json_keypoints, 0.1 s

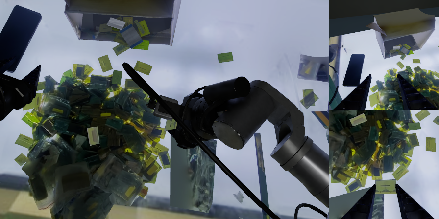R 389 7 55, 8 52 -85, 99 -16 0, 42. L 448 312 223, 80 -23 -55, -26 -96 2, 54. Camera 186 7 1004, 24 2 -97, 9 -100 0
{"right": {"points": [379.4, -56.1, 156.6, 358.9, 11.4, 54.7, 419.6, 1.7, 54.6]}, "left": {"points": [352.1, 339.7, 289.5, 438.4, 276.6, 223.6, 457.9, 348.1, 222.4]}}

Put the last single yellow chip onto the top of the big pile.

{"right": {"points": [374.3, -23.8, 154.6, 358.2, 43.5, 53.4, 407.9, 36.4, 53.2]}, "left": {"points": [352.2, 339.8, 289.6, 438.3, 276.3, 223.6, 458.1, 348.5, 222.4]}}
